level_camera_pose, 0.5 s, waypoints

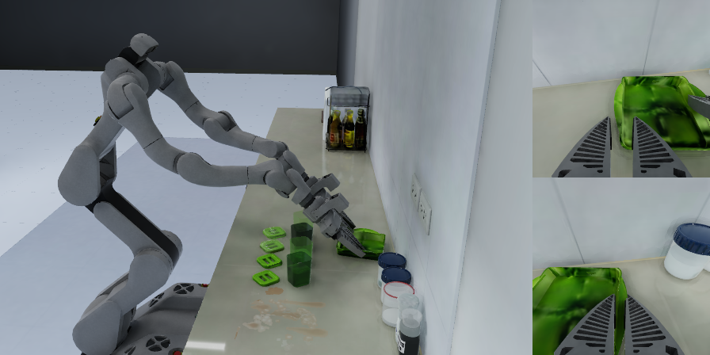R 319 844 1584, 72 67 -18, -25 0 -97, 15. L 308 835 1748, 71 68 -20, -27 -1 -96, 36. Camera 873, 0 34 94, 100 0 0
R580711646572567482475500403015 L577709687571568480473499404036

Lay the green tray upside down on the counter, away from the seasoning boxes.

R580711646572567482475500403000 L580710686571567480473500404036
